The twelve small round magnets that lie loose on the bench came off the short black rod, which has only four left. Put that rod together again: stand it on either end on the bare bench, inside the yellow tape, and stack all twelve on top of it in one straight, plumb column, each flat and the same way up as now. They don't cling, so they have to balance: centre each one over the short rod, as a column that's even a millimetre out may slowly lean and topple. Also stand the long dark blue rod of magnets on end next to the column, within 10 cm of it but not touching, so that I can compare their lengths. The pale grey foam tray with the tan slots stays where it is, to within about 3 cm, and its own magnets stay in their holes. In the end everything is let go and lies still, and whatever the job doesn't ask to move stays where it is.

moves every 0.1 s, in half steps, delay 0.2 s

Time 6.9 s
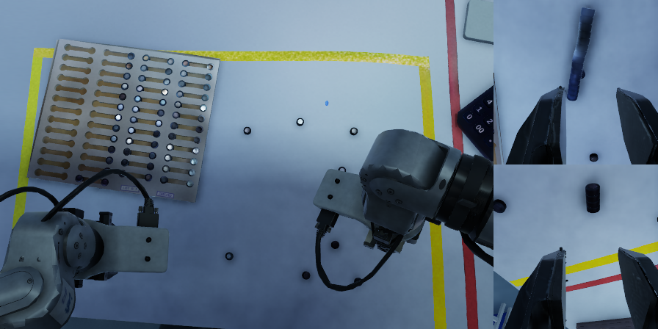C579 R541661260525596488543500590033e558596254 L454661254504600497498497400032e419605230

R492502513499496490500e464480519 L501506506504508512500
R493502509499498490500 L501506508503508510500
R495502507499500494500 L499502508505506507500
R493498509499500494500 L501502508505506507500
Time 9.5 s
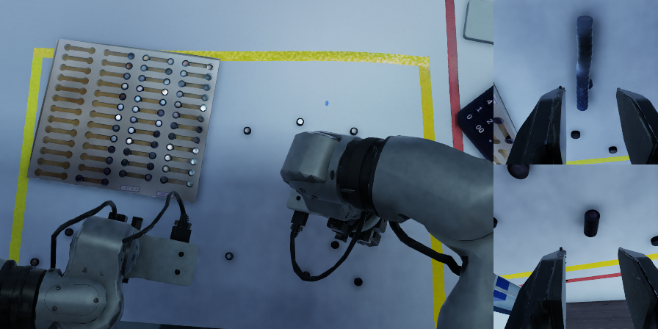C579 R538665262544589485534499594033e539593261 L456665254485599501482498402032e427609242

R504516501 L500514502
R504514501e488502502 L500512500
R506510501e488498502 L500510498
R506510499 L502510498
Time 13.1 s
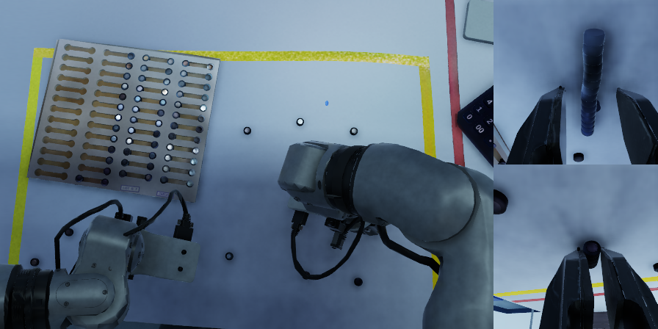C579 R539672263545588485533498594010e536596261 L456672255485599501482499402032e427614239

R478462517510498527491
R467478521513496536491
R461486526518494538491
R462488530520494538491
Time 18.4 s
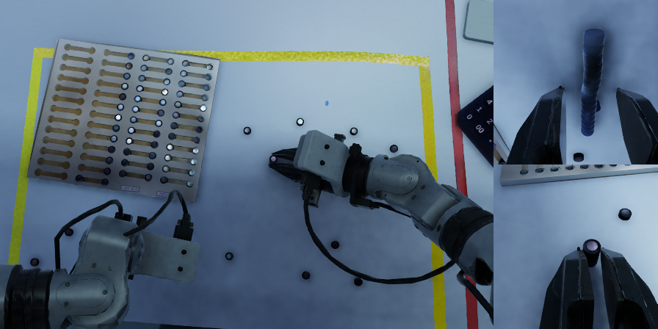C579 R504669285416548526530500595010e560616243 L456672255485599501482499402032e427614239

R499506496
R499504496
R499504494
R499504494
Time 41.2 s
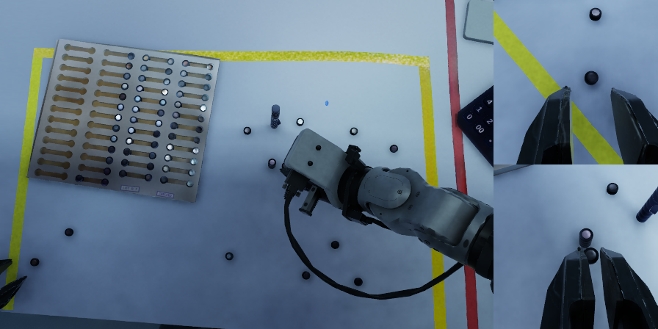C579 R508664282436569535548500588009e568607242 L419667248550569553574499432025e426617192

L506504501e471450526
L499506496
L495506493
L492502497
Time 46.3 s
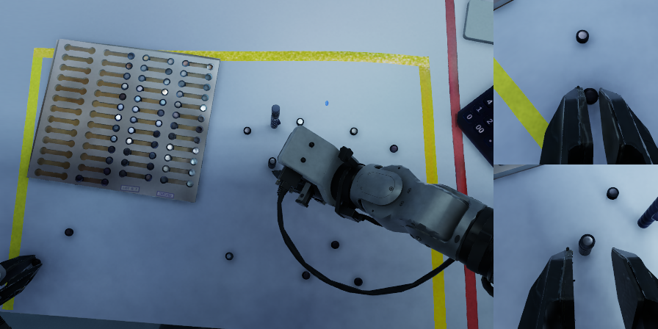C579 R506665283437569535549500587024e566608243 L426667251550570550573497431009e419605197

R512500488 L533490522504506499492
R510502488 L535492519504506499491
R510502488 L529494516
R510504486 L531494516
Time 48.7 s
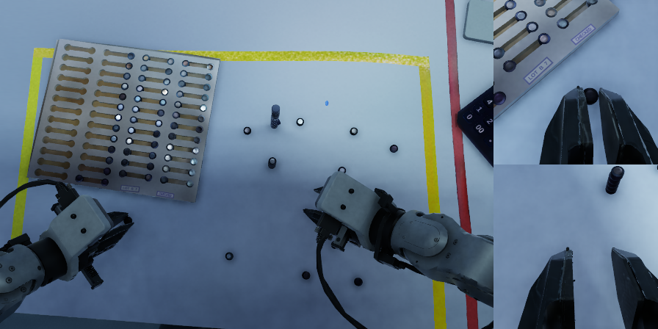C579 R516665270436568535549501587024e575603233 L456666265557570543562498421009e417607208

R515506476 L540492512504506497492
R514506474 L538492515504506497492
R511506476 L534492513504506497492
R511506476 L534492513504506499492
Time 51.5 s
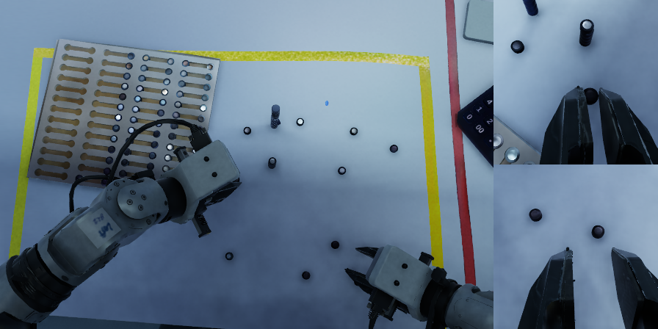C579 R529666251435567536549499587024e580596219 L492665278563571530547496412009e432626234

R514510472 L520484515508502497492
R514508472 L522482515508502497492
R514508472 L518482516508502497492
R514508472 L518482516508504497492
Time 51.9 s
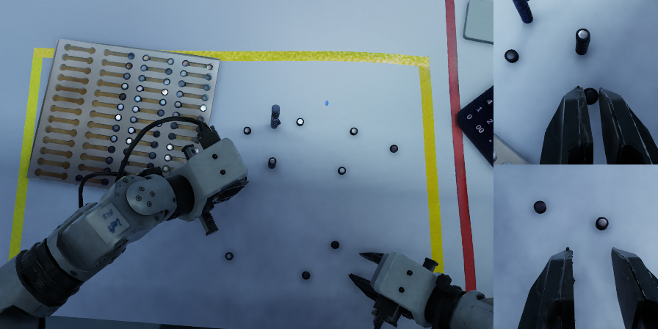C579 R531666249435567537549499587024e580596218 L495665279564571529546495411009e434627235

R514508472 L518482514508504497492
R514508472 L520482513508504497492
R514508472 L520482513508504497492
R514510472495500497500 L520482515508502497492
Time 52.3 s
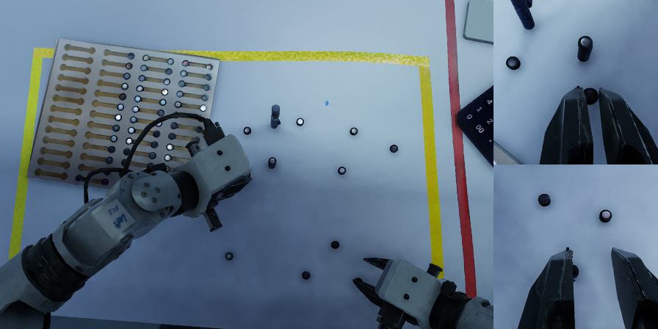C579 R532666247435567537549499587024e580595217 L496665280564571529546495411009e435627236

R514510472495500497500 L520482515508502497492
R514508472493500497500 L520482513508502497492
R514508472493500497500 L518482516508504499492
R514508470494500499500 L518482516508504499492
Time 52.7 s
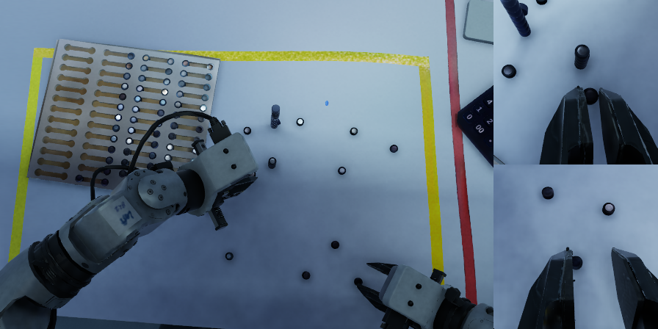C579 R533666246436567537549498587024e580595217 L497665280564571529545495411009e436627237

R510510472494500499500 L516482514508502497492
R509508477493502497500 L514482510508502497492
R507508479493502497500 L514480510508502497492
R507508477492500499500 L514480510508502497492
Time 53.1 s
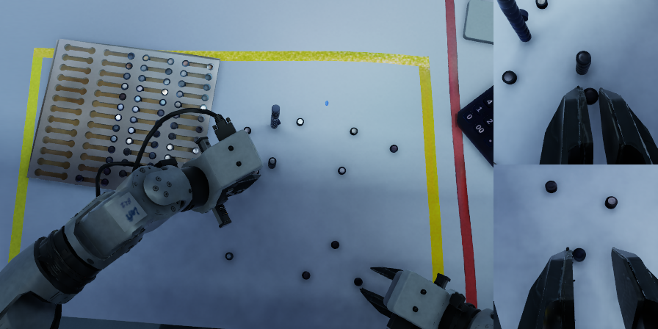C579 R534666245436567537549498587024e580595216 L499665281564572528545495411009e437628238

R507508477492500499500 L514480510507502495492
R507508479492500499500 L509484509508502497492
R504506483 L507488507506502497492
R503504490 L505490505
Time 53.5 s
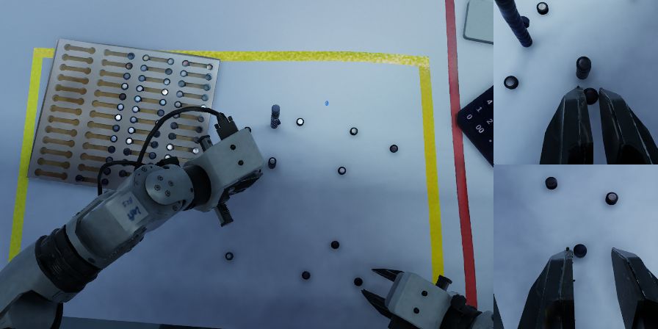C579 R535667244436567537549498587024e580594216 L499664281564571529545496411009e438628239

R501502494 L502496502
hold
hold
hold
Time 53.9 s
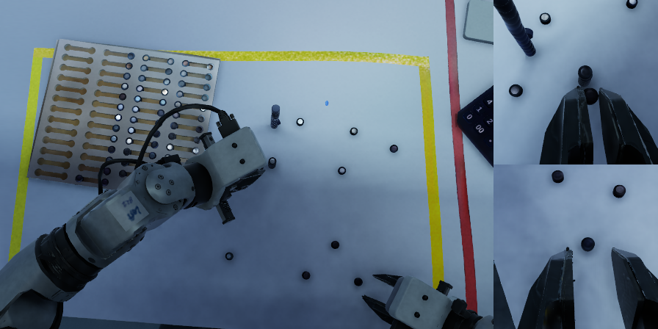C579 R535667242436568536549500587024e580594216 L500663282565570530544498410009e438627239

hold
R498504502 L504500501
R494508503 L507500505
R493510505 L509502505
R491510507 L505506505
R491508509 L505506503
R491508509 L503506504
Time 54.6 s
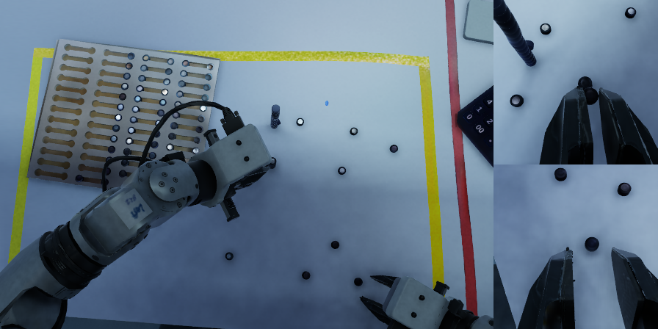C579 R534668242436568535549501587024e580595216 L502662283566569530544498410009e439628240

R493506509 L502506502
R495506509 L502508502
R495506509 L505508503
R493506509 L507508505
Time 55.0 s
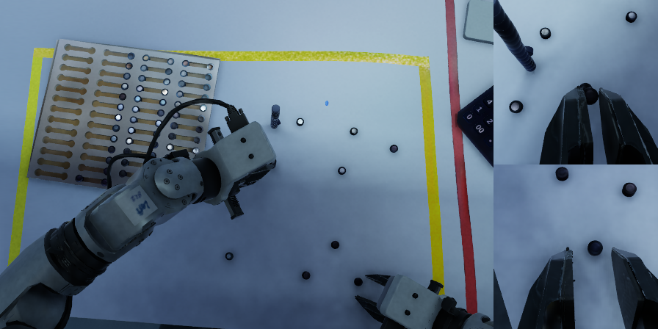C579 R533670242436569534548501587024e580597216 L503662283566569530544498410009e440628241

R493506511 L507508505
R495506509 L507508503
R495506509 L502510502
R497506508 L500514500
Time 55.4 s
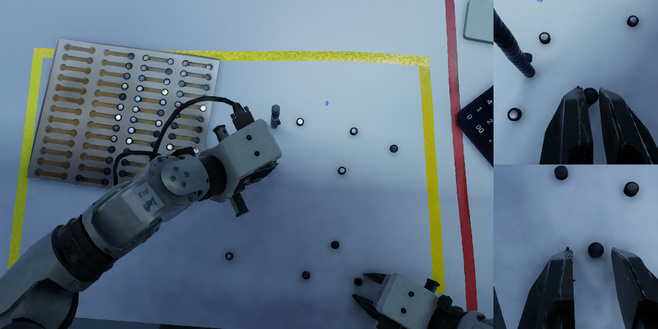C579 R532671243436569534549501587024e580598217 L504663284566569530544497410009e441628241

R497504507 L498512500
R499502506 L500508500
R501502504 L499506496
R499502504 L499506496
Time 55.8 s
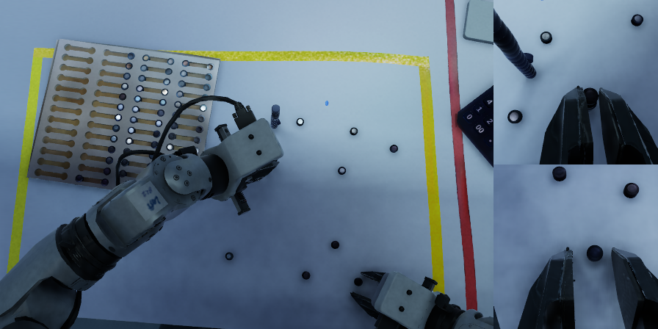C579 R532671243436568535549501587024e580599217 L505664285565569531544498410009e442628242

R499502504 L499504496
R501502504 L499504496
L500504498
L500504498
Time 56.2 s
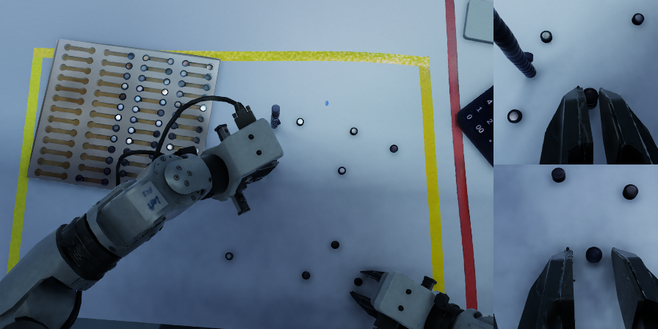C579 R532671243436568535549501587024e580599217 L505664285565569531544498410009e442628242

hold
hold
hold
hold
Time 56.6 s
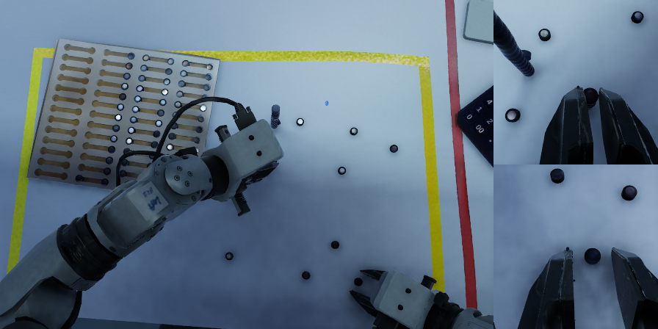C579 R532671244436568535549501587024e580600217 L505665285565570530544498410009e442628242

R500502500500500498476 L500500500500500500517
R500502500500500498476 L500500500500500500517
R499500494498500500488 L500500500500500500511
R499500492498500500492
R499500494498500500492
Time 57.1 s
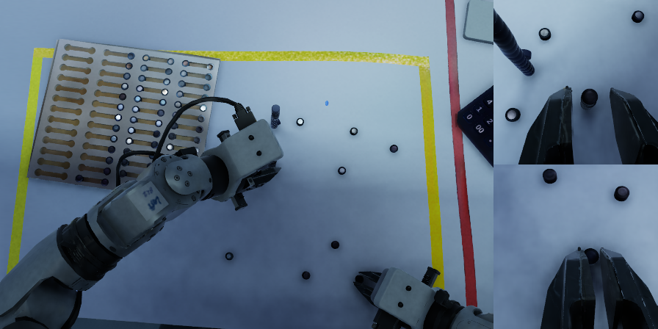C579 R532671245437568537549499587009e580600217 L505665285565570530544498410024e442628242

R499500494498498500492
R500488498 L493498497
R498478500 L487496494
R495466507 L480494491
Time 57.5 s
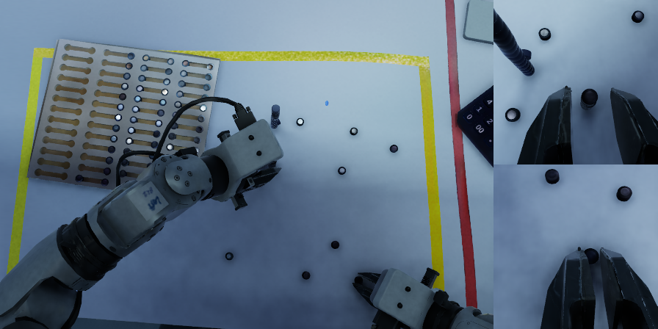C579 R532671244437569536549500587009e580599217 L504665285565570530544498410024e442628241

R488464516505502503492 L485492494
R483474525505502505492 L489492493
R481480535505504505492 L491492491
R480484541505504503492 L488494490
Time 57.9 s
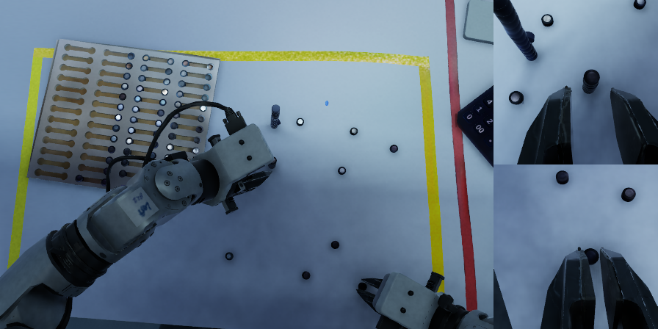C579 R532669243438571533547501588009e580595217 L501665284564571531545499411024e440628240

R476484542505502505492 L490494489
R476484542505502505492 L490494489
R476484542505502505492 L490494489
R477484540503502504492 L490494489
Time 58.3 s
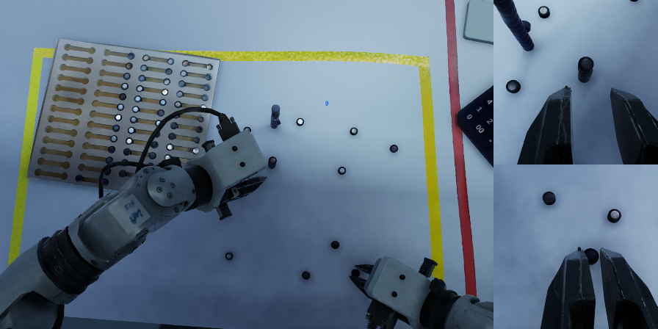C579 R530667248438571534548500588009e580596219 L499665281564570530544498410024e438628238

R477484540503502506492 L492494487
R477484540505502505492 L492496483
R476484542505502505492 L489498481
R476482544505502503492 L491496481
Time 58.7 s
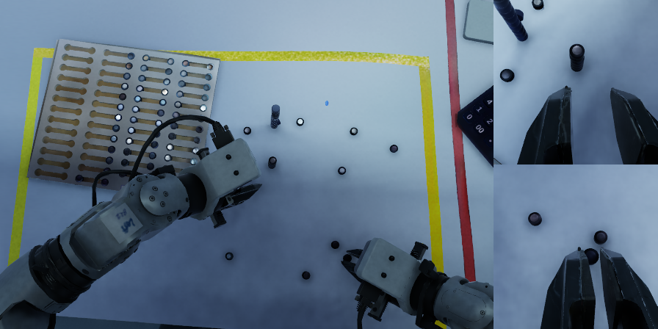C579 R527667252438571533548501588009e579597221 L498665279564570530544498410024e436628236

R476482546505502503492 L491496481
R474482544505502505492 L493496481
R474482544505502505492 L491498481
R483484537507504505492 L494496487
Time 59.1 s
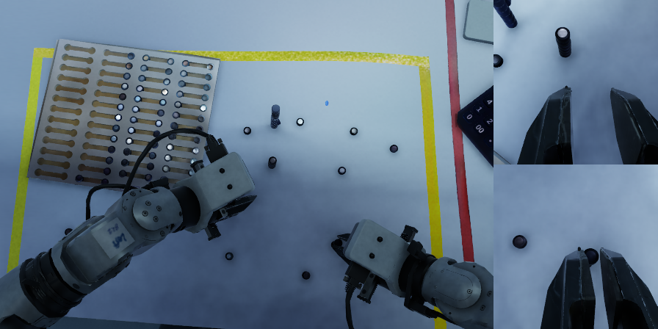C579 R524666257438571533548501588009e579599224 L496665275564570530544498410024e433628233

R485484536507504503492 L494496487
R482482543507502505492 L494498483
R477480548507502505492 L491500477
R477480550507502505492 L491500477
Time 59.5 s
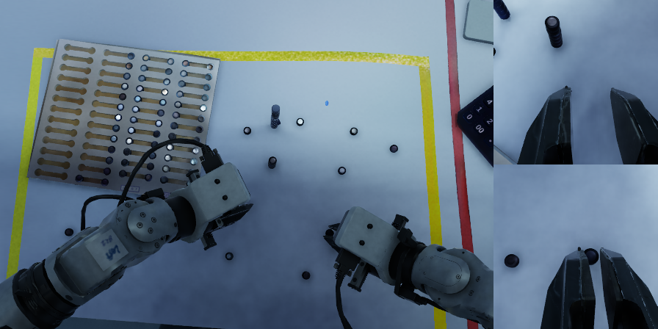C579 R522666261438571533548501588009e578600226 L495665272564570530544498410024e432627230

R477480548507502505492 L491498477
R479480549507502505492e490516516 L491498479
R477478550507504505492e490516516 L491498479
R482478543507504505492 L494498485
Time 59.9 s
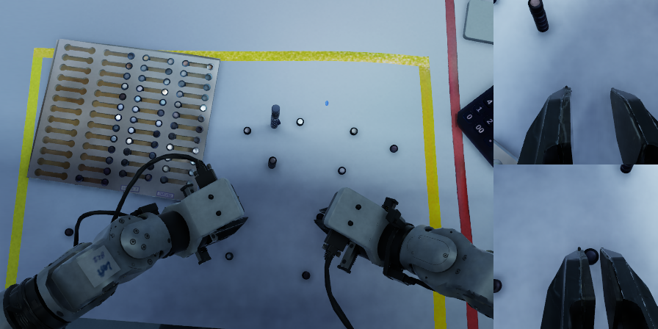C579 R519665266438571532547501588009e576602230 L493666268565570530544498410024e429627227

R484478541507502503492 L493498481
R478476546509502505492 L491500477
R475474548509502505492 L488502473
R477476548507502505492 L488500475
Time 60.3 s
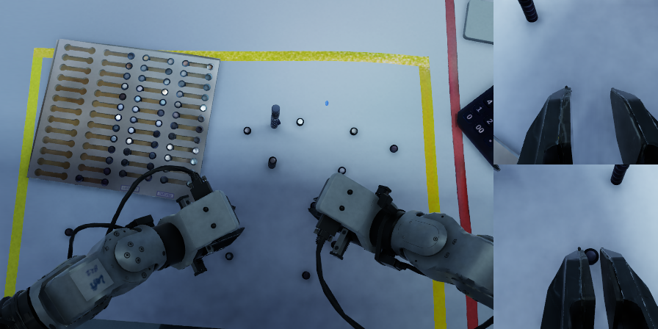C579 R517665269438572532548502588009e575604232 L492666264565570530544497410024e428626224

R478476546507502505492 L491498477
R480476543507502507492 L493498479
R481474539507504507492 L494498483
R481474537509504507492 L494500483
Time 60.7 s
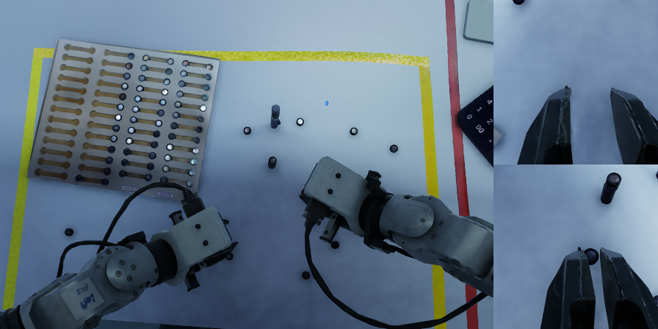C579 R514665274438572532547502588009e573606235 L490667260565570530545497411024e425624220

R480474533509502507492 L494500483
R482474533509502507492 L494500483
R482472533509502507492 L494500485
R482472531509502507492 L494500485
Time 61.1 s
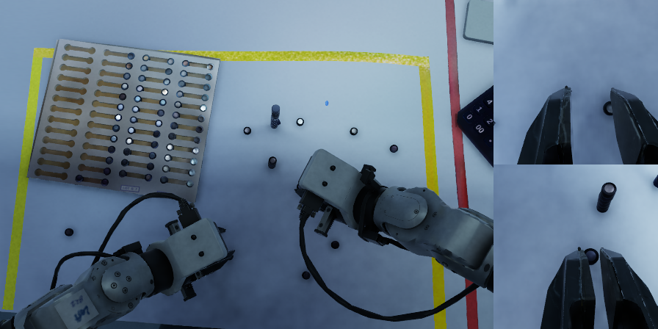C579 R513665275438572532548502588009e571607236 L489667257565570530545497411024e424623217

R482472531509502507492 L496500486
R482474531509502507492 L496502486
R482474531509502507492 L496502486
R482472531509502507492 L496502484
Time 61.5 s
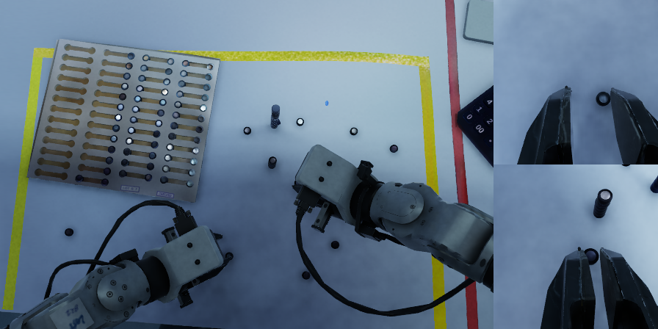C579 R512665277438572532548502588009e571607237 L488667256565570531545498411024e423622215

R482472531509502507492 L495502482
R482472531509502507492 L495500482
R482472531509502507492 L496500484
R482472531509502507492 L496500486
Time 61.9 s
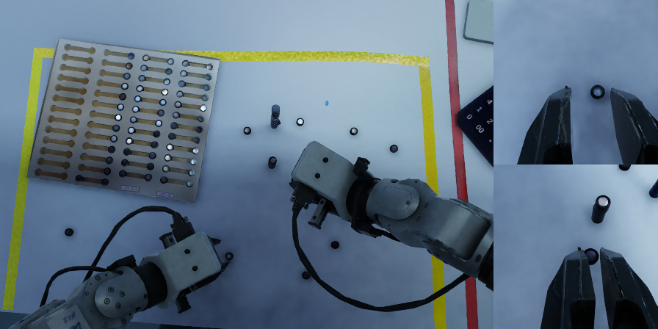C579 R511665278439572532548502588009e570607238 L487667254565570531545498411024e423621214

R482472531509502509492 L496502484
R484472529509502509492 L496502484
R484470527509502509492 L498500488e492488503
R483470525509502507492 L499500492e495490505
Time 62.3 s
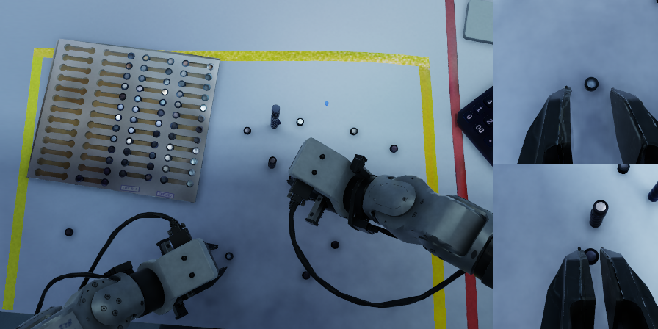C579 R510665278439572532548502588009e569608239 L486667252565570531545498411024e422619213

R483470525509502507492 L503502490
R483470525509502509492 L502502488
R483470525509502509492 L501502490
R486476518507500507492 L501502492
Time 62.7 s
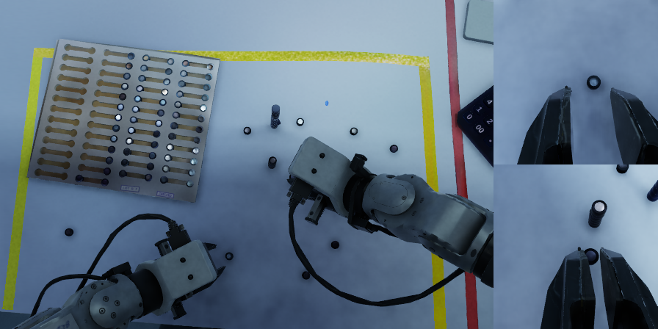C579 R510665279439572532548502588009e569608239 L486667252564569532544500410024e421618213

R493486511 L501502494
R497492507 L499500496
R499496504
hold
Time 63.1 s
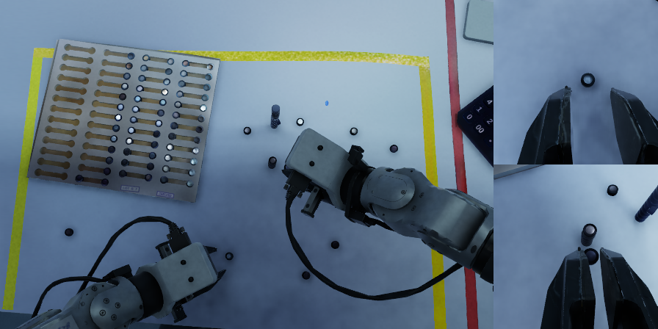C579 R508662281437569534548500588009e569607240 L486668251565570531544499410024e421618213

hold
hold
R496500503 L505504503
R492502503 L507508505
R490502503 L509512505
